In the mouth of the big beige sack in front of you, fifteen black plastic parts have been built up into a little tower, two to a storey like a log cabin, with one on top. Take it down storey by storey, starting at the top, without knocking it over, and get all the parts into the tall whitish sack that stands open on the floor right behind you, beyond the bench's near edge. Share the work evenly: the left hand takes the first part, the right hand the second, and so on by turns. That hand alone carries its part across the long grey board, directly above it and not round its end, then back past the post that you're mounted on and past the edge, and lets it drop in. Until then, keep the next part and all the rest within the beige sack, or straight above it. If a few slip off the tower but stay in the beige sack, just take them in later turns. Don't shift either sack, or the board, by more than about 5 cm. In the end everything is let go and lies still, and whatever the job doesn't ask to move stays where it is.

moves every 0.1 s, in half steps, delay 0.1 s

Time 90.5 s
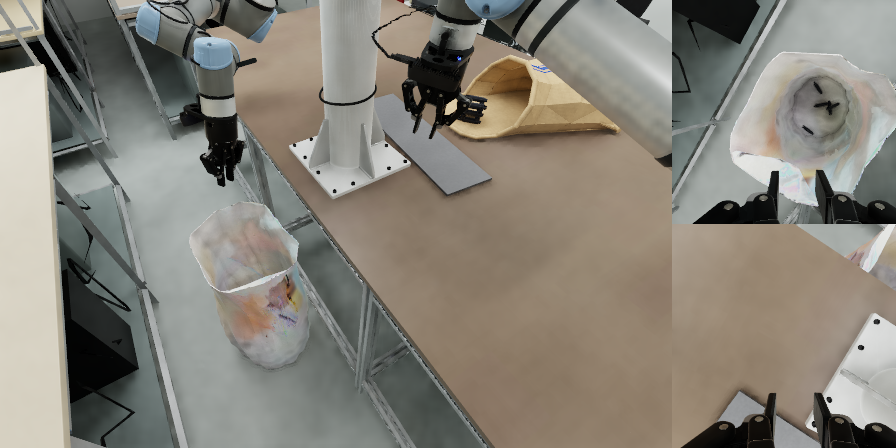C549 R544608405491600501414492550033 L425652419486597478543525586033

L639474644502522498500
L659456679502526498500
L671432711502530498500
L637440674502526498500
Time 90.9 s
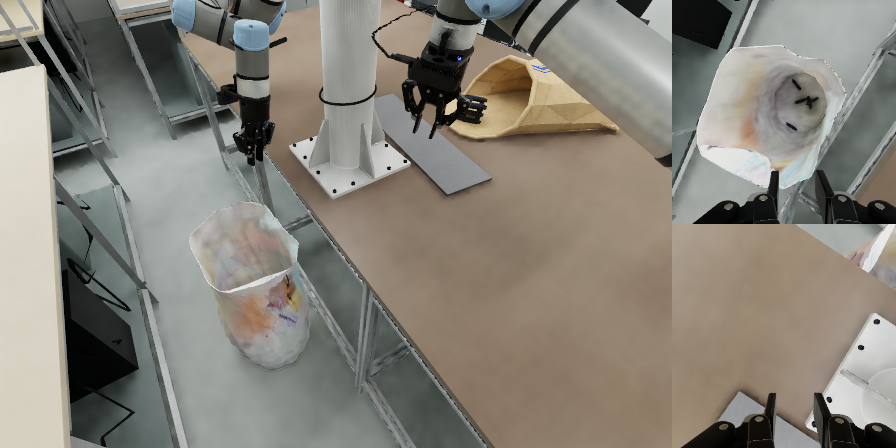C549 R544608405491600501414492550033 L444648438485597481552524582033

L647414708502530498500
L647388730500532498500
L616404688500526500500
L613380708498528500500
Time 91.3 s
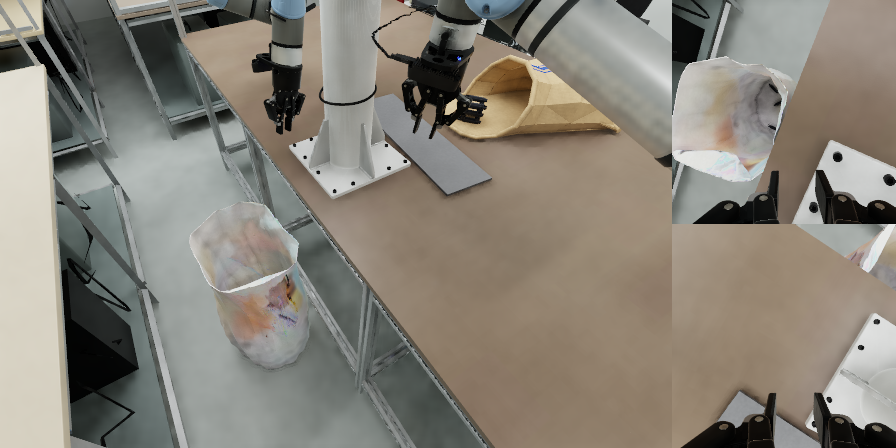C549 R544608405491600501414492550033 L462639462483597484562523575033

L602360714498528500500
L577386671498522500500
L569372674498522500500
L554372662498522500500
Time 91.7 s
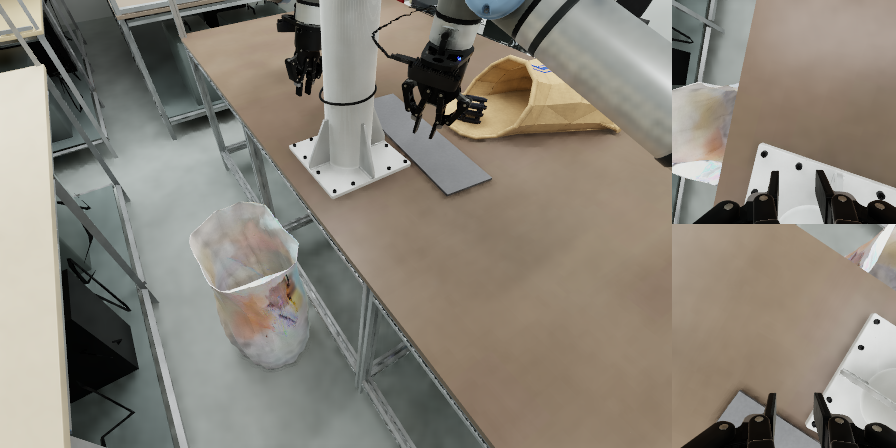C549 R544608405491600501414492550033 L474624486482597485570524568033

L544376649496520500500
L531396621498516500500
L518428583498512500500
L510456550498508500500
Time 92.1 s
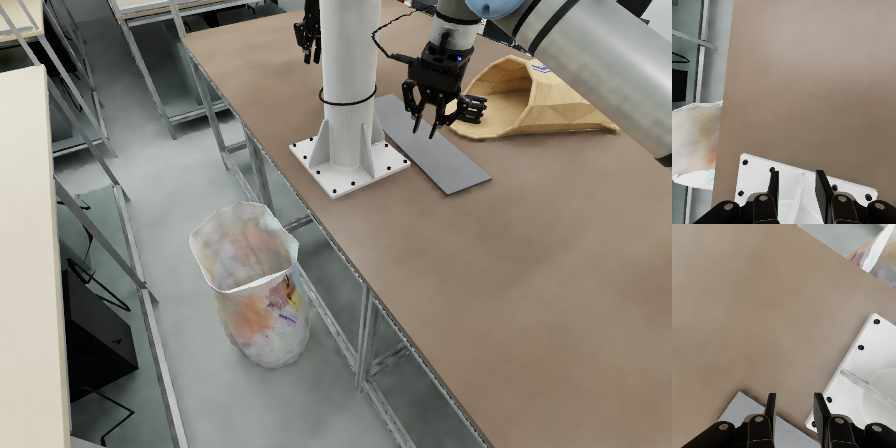C549 R544608405491600501414492550033 L480610503480597485575524562033

L505478527
L502490514
L501496508
L501498504
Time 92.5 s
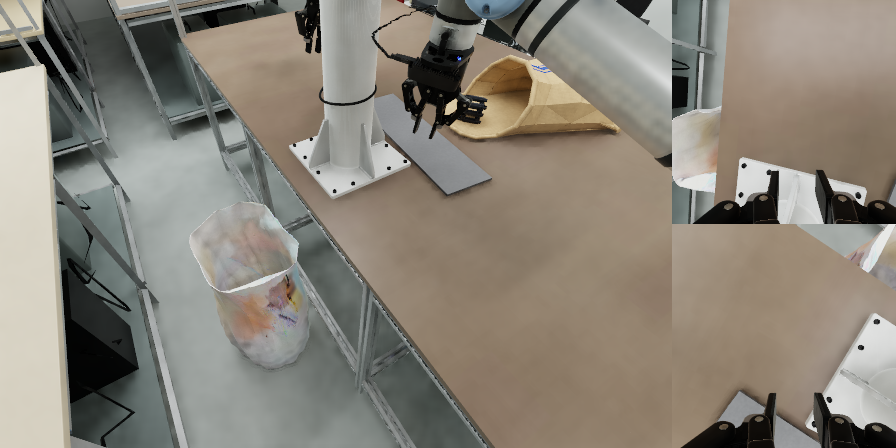C549 R544608405491600501414492550033 L481606507480597485576525560033

hold
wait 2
R501506506498502500500
R502526518498514498500
R505554541495528495500
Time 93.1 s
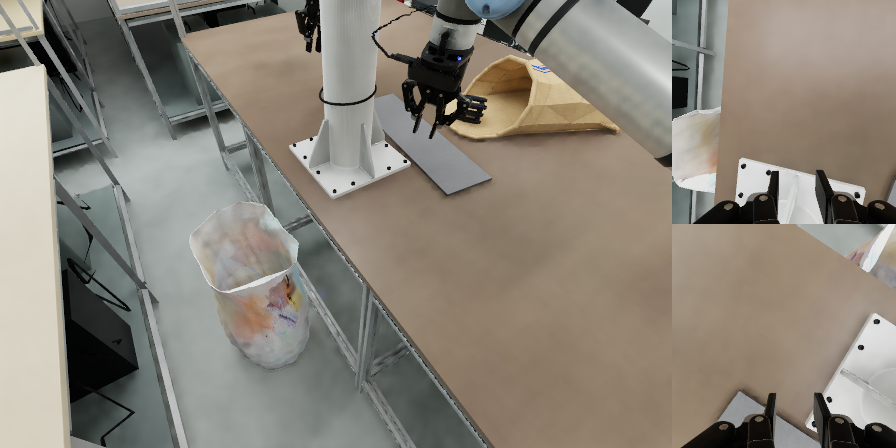C549 R544609405491600501414492550033 L481606508480597485577525559033

R513586572493548493500
R527614610491568491500
R547634653491586489500
R576644697491602489500
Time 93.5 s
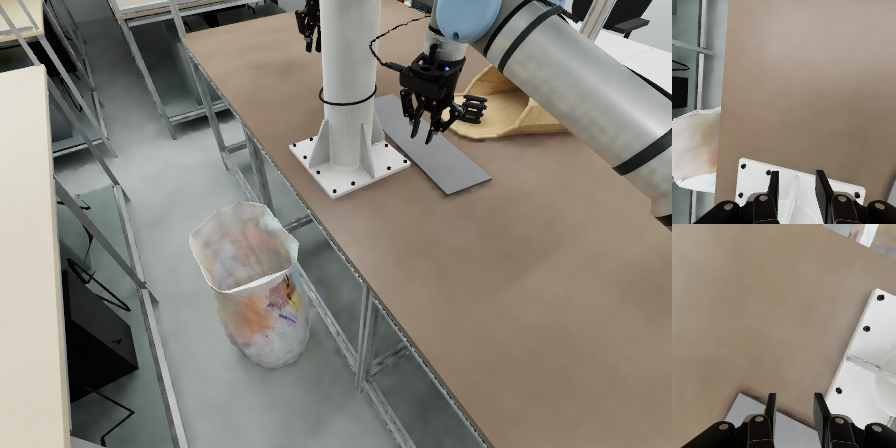C549 R546618413494600499423495564033 L481606508480597485577525559033

R568612666493582491500
R598604696493590491500
R631590724495596491500
R612566683497578494500
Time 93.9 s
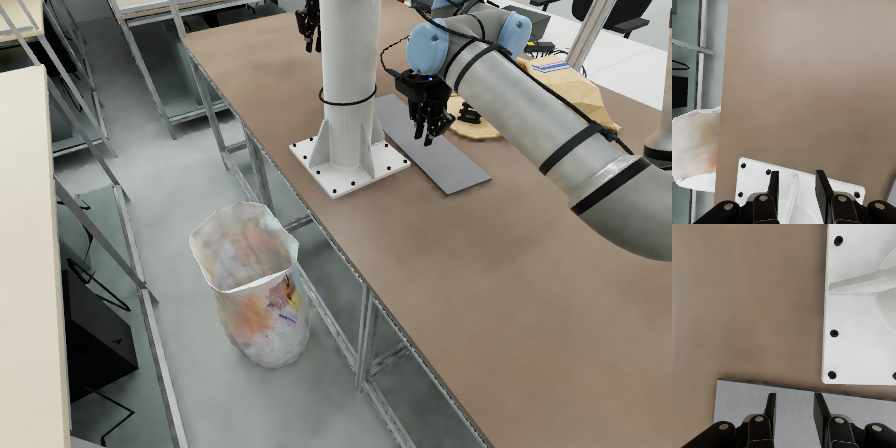C549 R554633434497600497453501588033 L481606508480597485577525559033

R647552714499588494500
R677530732501592494500
R646516688500574496500
R672498701502580496500
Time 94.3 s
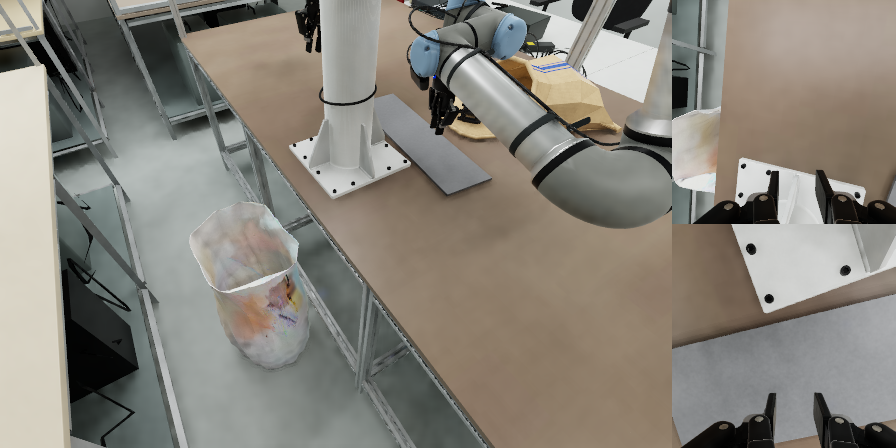C549 R571641459499600497487503599033 L481606508480597485577525559033

R685478698504580497500
R648476656504562499500
R653464650504560499500
R639458630504552500500
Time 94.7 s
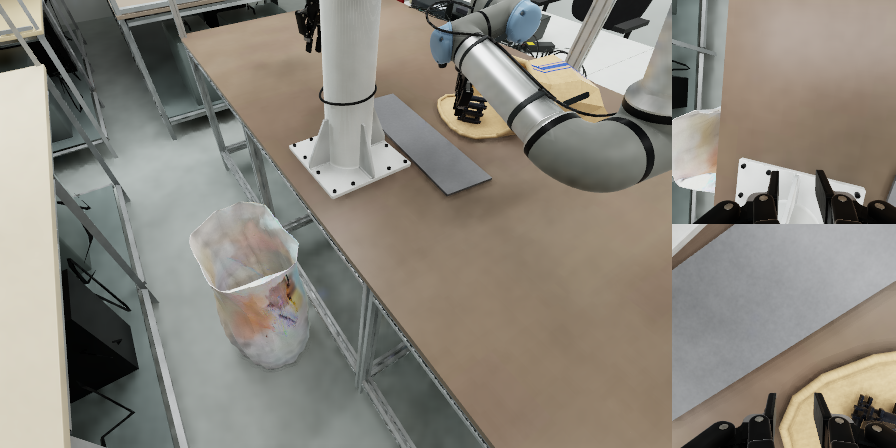C549 R590640481500600498518502598033 L481606508480597485577525559033

R616460605504542500500
R583470575502530500500
R551480547502518500500
R527488526502510500500
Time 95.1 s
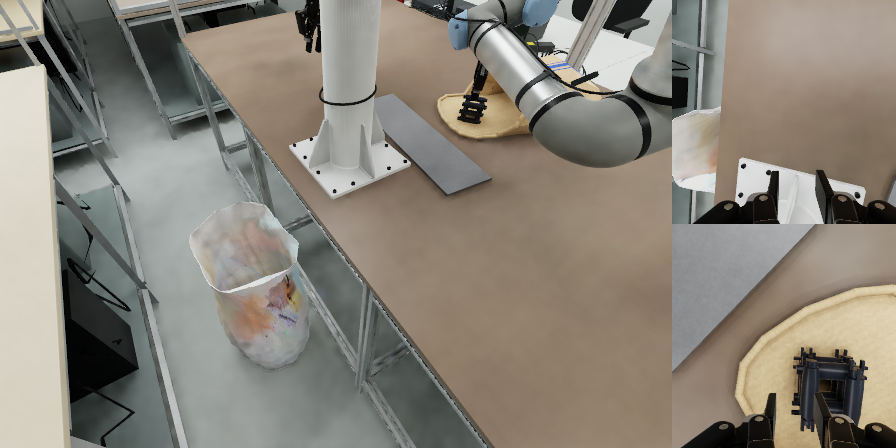C549 R604636494500600499536501593033 L481606508480597485577525559033

R512492514
R507496507
R503496504
R502498502
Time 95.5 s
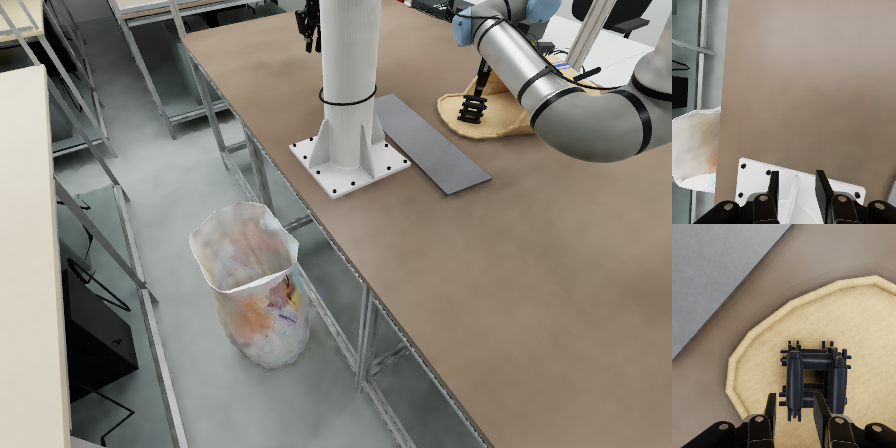C549 R607635496500600500539500592033 L481606508480597485577525559033

hold
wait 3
R500512500
R500524500
R500536500498502500500
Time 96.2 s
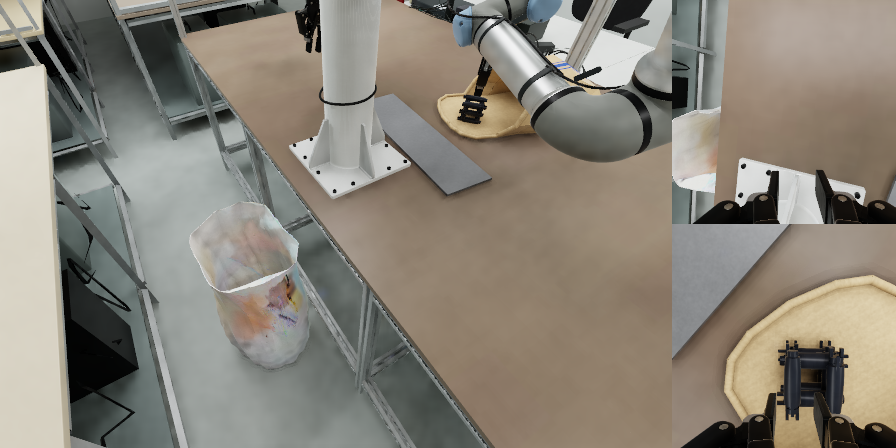C549 R607635497500600500539500592033 L481606508480597485577525559033

R498546498
R498540498
R499542496
R499544496
